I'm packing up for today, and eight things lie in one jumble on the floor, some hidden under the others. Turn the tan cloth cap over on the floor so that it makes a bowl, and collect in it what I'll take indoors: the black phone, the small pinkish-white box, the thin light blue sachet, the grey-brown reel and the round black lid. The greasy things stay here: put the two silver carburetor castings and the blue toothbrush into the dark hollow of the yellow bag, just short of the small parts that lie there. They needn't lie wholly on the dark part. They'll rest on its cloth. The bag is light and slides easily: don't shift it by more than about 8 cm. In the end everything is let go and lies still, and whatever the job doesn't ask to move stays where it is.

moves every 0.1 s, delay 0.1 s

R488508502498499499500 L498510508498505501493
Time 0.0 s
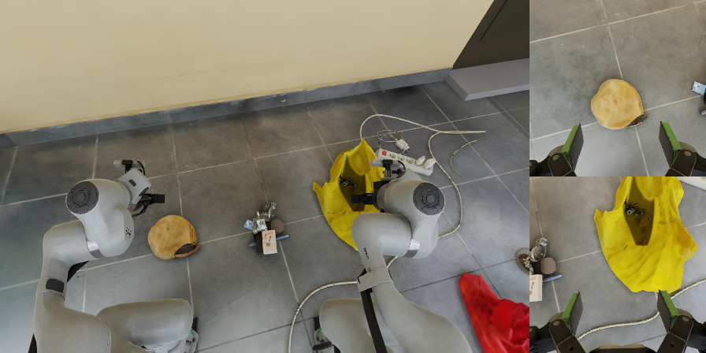C555 R589705375501586551600498501087e573667224 L407710375501587549600497502088e424665226

R475517504496498498500 L497521515496509502493
R464524506494498497500 L495530523494513503494
R467520506495499498500 L497526523495512503500
R465520508495499499500 L497527527494513503493
R463521509495498500500 L496527529494515504493
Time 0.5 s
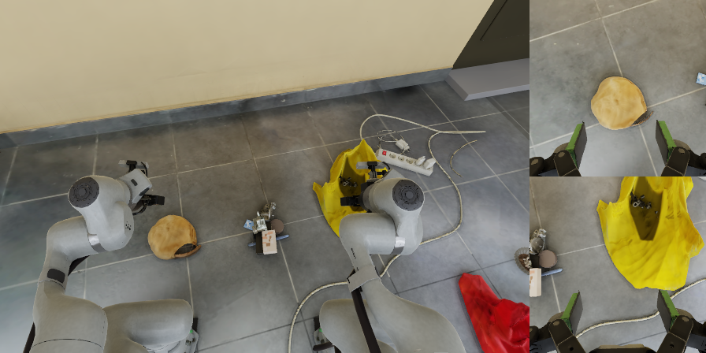C555 R580712376504589546600493504087e573664227 L406719379505590544600498493081e421659233

R458523510494498500500 L494527531494516505493
R465518508495499500500 L494519527496513504500
R464520508495499500500 L494521529495513504494
R462520509494499500500 L493522530495515505494
R457522509494498500500 L493526532494516505494
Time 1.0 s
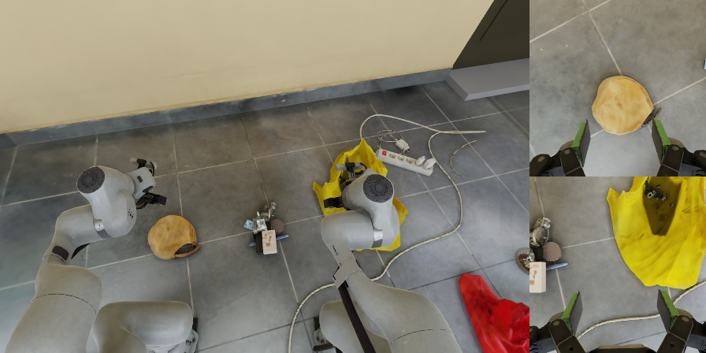C555 R569721378506592539599490508087e574658233 L405729386509593536597500477068e416650246

R465516509495499500500 L494520528495513504500
R463517510495499500500 L493522529495513504493
R461518510494499500500 L493523531495515505493
R456521510493499500500 L492527533495516505493
R463516509495499500500 L493521528496513504500
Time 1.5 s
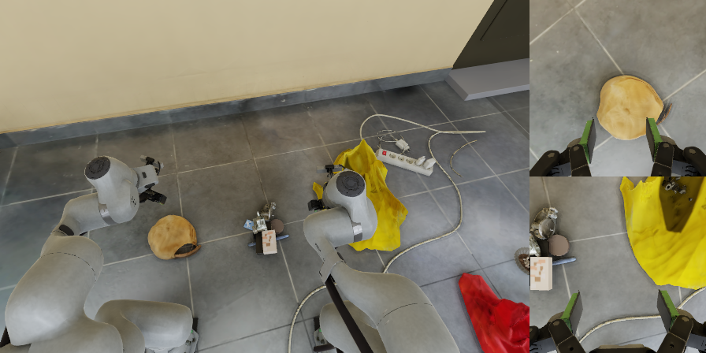C555 R557729380508594533599487511087e573652241 L403739393511596528592501462061e413643262

R462517510494499500500 L494523530495513504493
R460518510494499500500 L494524531495514504493
R455521510493499500500 L494527534495516504493
R462516509494500501500 L496521530496512502500
R461518510494499501500 L497524528496513502494
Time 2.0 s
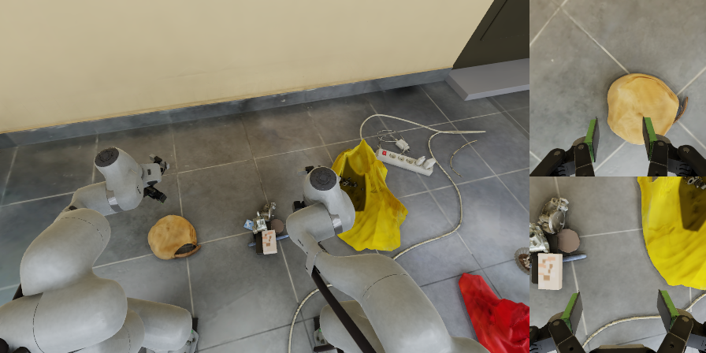C555 R545737382511596526598485515087e571646253 L401749400510598519585502447053e412640279

R460519510493499501500 L497527526495514502494
R455522510493499500500 L497530525495516502494
R462517508494500500500 L498523522496512502500
R461519509494500500500 L499518518500510498500
R461520510494499499500 L501513515504510494500
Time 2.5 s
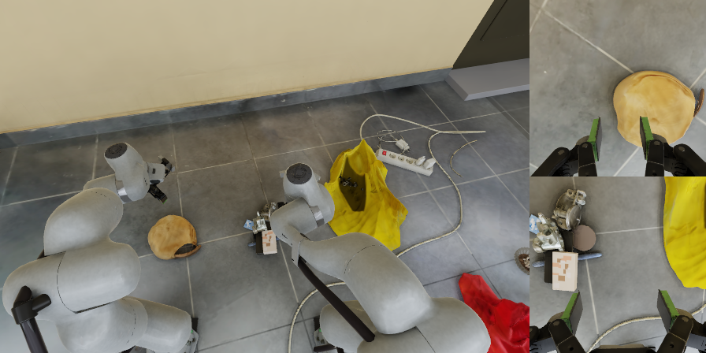C555 R533745383512597519597485519087e567642267 L400759406509599510577499436047e414640294

R458522511493499498500 L501510512507510491500
R467517511495499498500 L499506508506508493500
R468519512495499497500 L500505507507507492500
R468520513494499496500 L503506506508508491500
R465523513493499496500 L504508506510509489500
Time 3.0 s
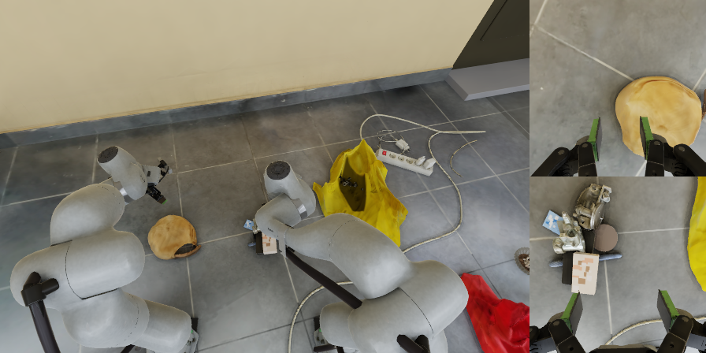C555 R520753385512598512596485523087e565640282 L400762408522596515570495429047e414640299

R472517511495499496500 L502508504508507492500
R472520512495500497500 L502509503508507492500
R471522512496500497500 L503509503509507491500
R468525512496500496500 L504510502510508490500
R474519510497500497500 L503509501507507492500
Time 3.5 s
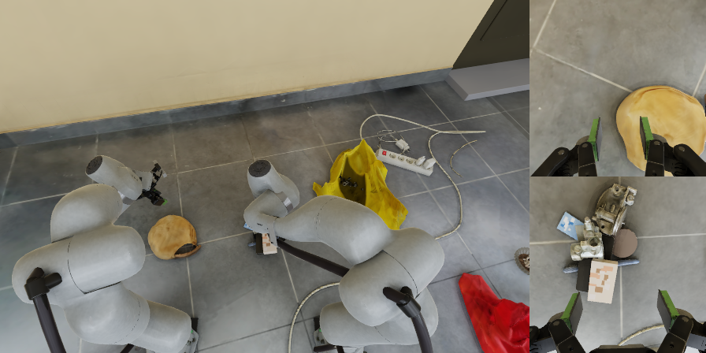C555 R509762387515599507595484526087e562641298 L400765408535591522563495422047e414641301

R472523509497500497500 L504509499506508491500
R473524509 L505507499507508490500
R473524509 L505506501507508490500
R473523508 L502505502507507491500
R480515507 L502508501509509488500
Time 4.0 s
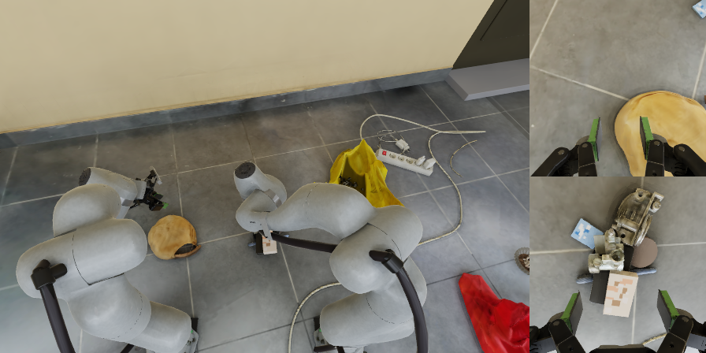C555 R500771389516599503595484527087e560644311 L401768406547585526556494417047e414642306

R488507506 L502510501511511485500
R494500506 L500512500512512484500
R498496506503501499500 L497513501511511485500
R499495505503501499500 L497511503510510487500
R499496504503501499500 L497507506508507491500
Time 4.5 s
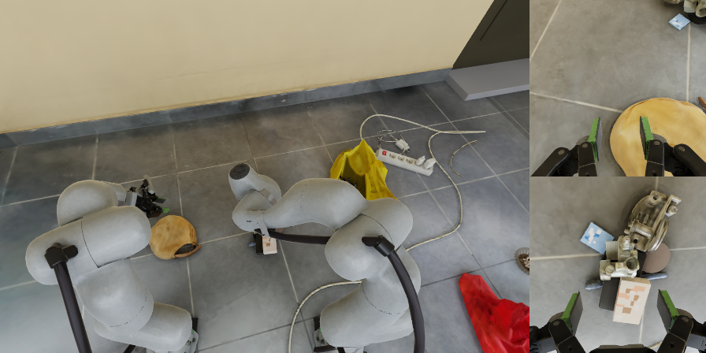C555 R497774390516599503595484526087e558646316 L402772404565571528544495410047e413645314

R499496503 L498506506507506492500
R499497501 L500505506508506491500
L501504504509507490500
L499505503509507490500
L498505505507505493500
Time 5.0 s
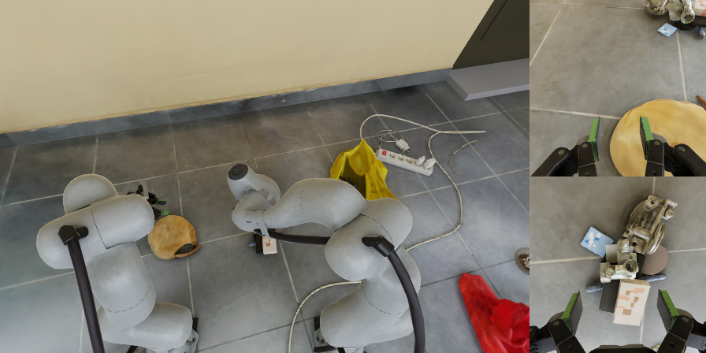C555 R496773391516599504595483525087e558646316 L402775403574561527536497407047e412648322

R502499500 L499503507505503496500
R502499500 L500500508503501498500
R502499500 L502497508503501498500
R502499500 L502496507503500498500
L501496506503500498500
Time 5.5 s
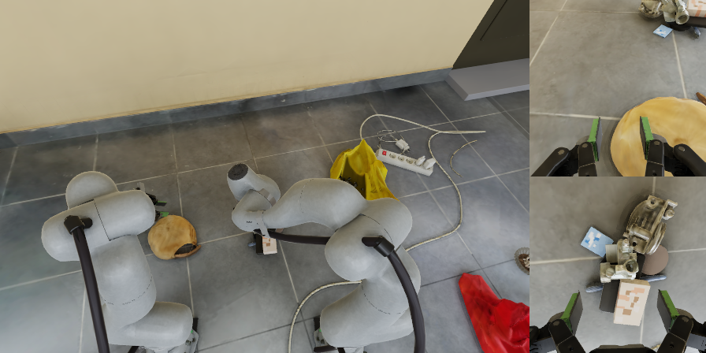C555 R496773391516599504595483525087e558646316 L402776403576559527534498406047e411651326

L500498504
L499499502
hold
R502501499
R502501499
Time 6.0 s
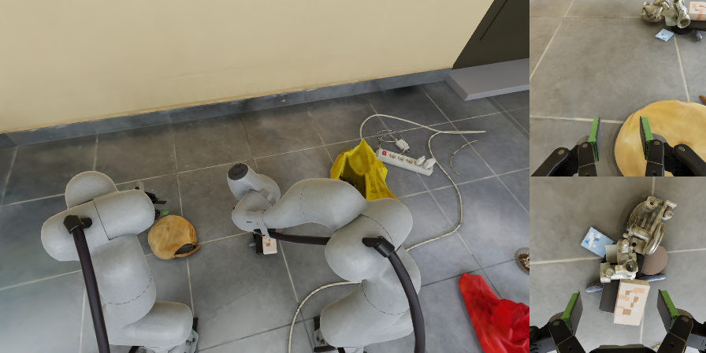C555 R496773391516599505595483525087e558646316 L402775404577557528534500406047e411651327

R502501499
R502501499
R502501499
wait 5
R501511500
R503524499
R504535499
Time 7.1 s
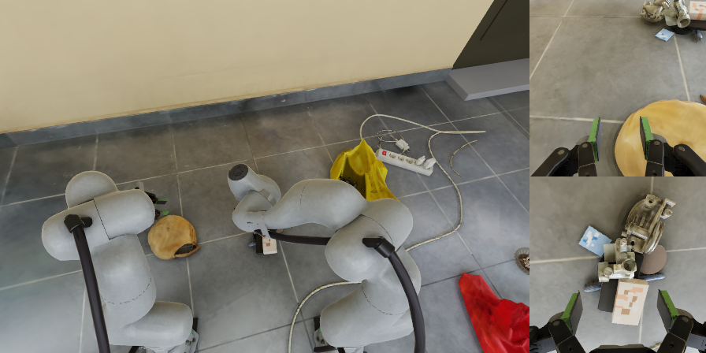C555 R498774390518598505595482526087e558647317 L402776404577557528534500406047e411651327

R502543500
R499548501
R497550503
R495542503 L500515501
R493534502 L500530501
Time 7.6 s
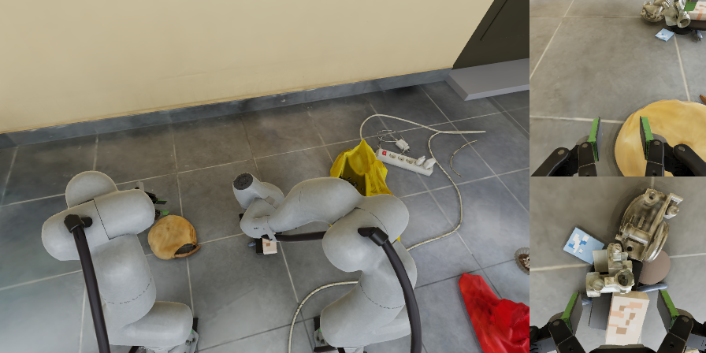C555 R502787390518598505595481526087e558649322 L402776404577557528534500406047e410652329

R491523501 L500542501
R490515502 L500550500
R490510502 L498551501
R490508502 L497548502
R491509502 L497540502e489522524
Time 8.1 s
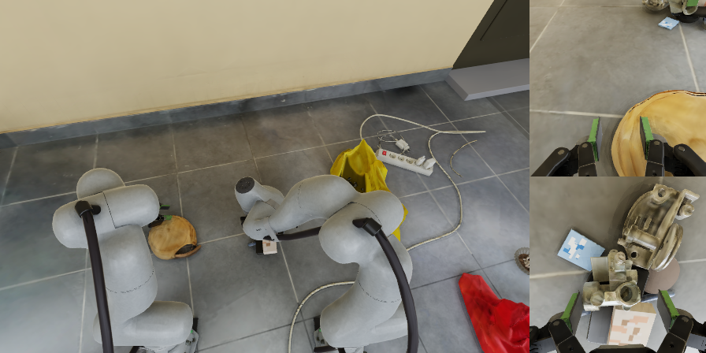C555 R502792390518598505595482526087e558651326 L403790404577557529535500406047e409658336

R491510502 L497533501e488518517
R491510502 L496527501
R491511502 L496524500
R491511502 L496518500
R491510502 L496514500500500503500
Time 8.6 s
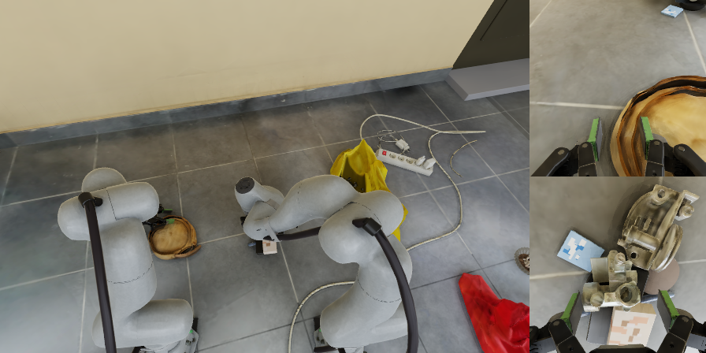C555 R502792390518598505595482526087e557651326 L403798405578555528534499406047e407663342

R491510502500500501460 L496511500500500503460
R490509502500500501460 L496510499500500503460
R491509501499500501460 L496511498499500503460
R494506502499500500460 L497511498499500503470
R497505502499501500460 L497510498499500503470
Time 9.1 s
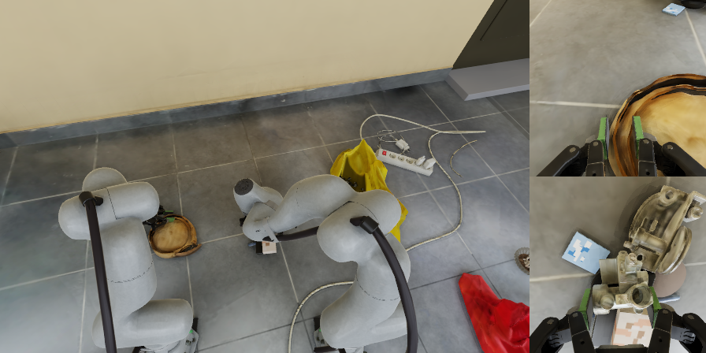C555 R500793391517598505595483526062e557652327 L403798405578555529534500406030e406664342

R500504501499501500460 L497510498499500503470
R501504499499500500460 L497510498
R502504498 L497510498
R502504498 L497510498
R502504498 L497510498
R502504498 L497510498
R502497498 L497499498
R502491498 L497488498
R502473498 L496471498497500510490
R502455498 L496454497494500516490
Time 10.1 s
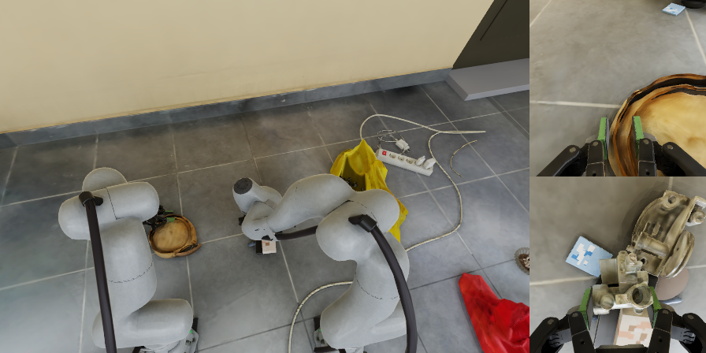C555 R499793391516598505595483525062e557652326 L402798405578556529534500406030e408661339

R502435498 L498437496491500522490e521442426
R502419496 L504424493491499524490e521438410
R504431495 L510435490494499516490
R505450493 L513453487498498508490
R505471491 L511475483499498502490
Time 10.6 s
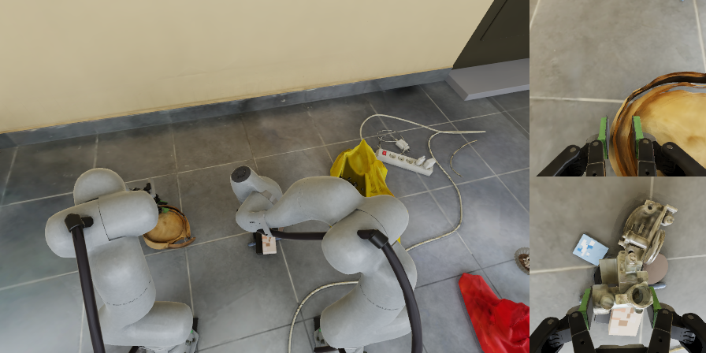C555 R499775393517598506595482525062e558648319 L400779409561576523533501406029e412650326

R505486490 L505492482
R505491489497500501490 L504496485497500501490
R504491490 L504495489
R503489492 L504492493
R503489495 L504491496
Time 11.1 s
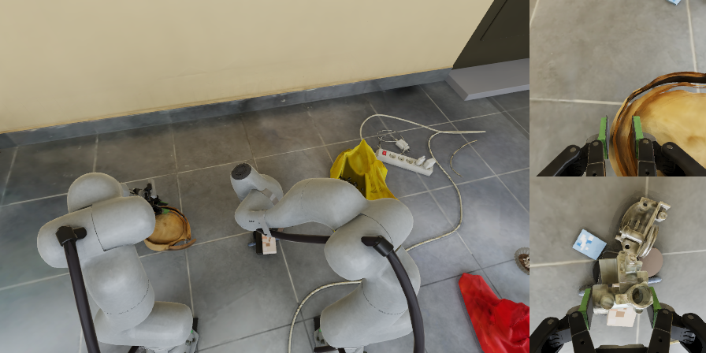C555 R499774392517599504595483525062e559646316 L401780405561577521534500406029e413647320

R502491496 L503491497
R502495497 L502494498
R501499498 L500497499
hold
R499502501 L499502501
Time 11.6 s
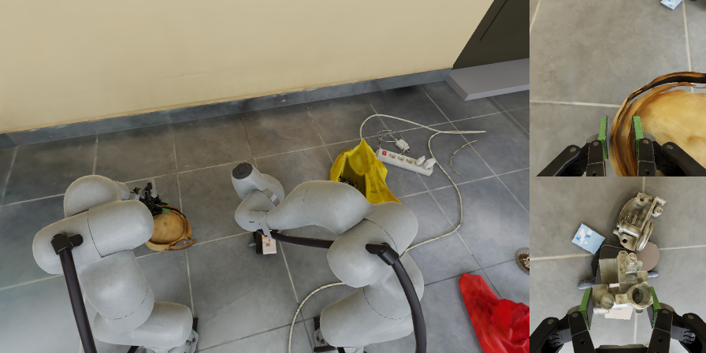C555 R500771390517598505595482526062e559645313 L402777404561576522534500406029e413646317

R498502502 L499503501
R498502503 L499503501
R498502503 L499503501
R498502503 L499503501
R498502503 L499503501
R498502503 L499503501
R498502503 L499503501
R498502502 L499503501
R497501502 L499503501
R497501502 L499503501
R498500502 L499502501
R498500501 L499502502
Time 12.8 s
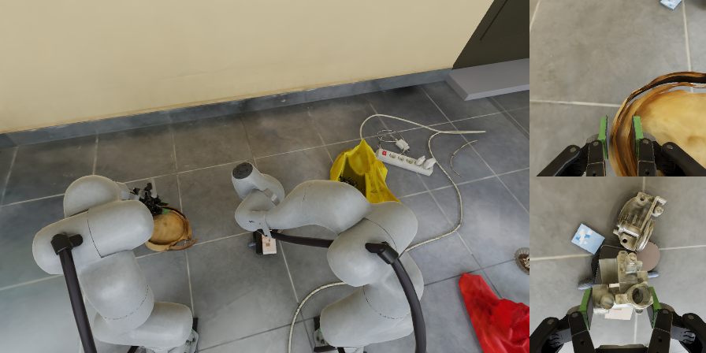C555 R500772391517599504595483525062e559645313 L402777404561577522534500406029e413646317

L499500502
L499500503
L499499503
L500499503
L500499502
hold
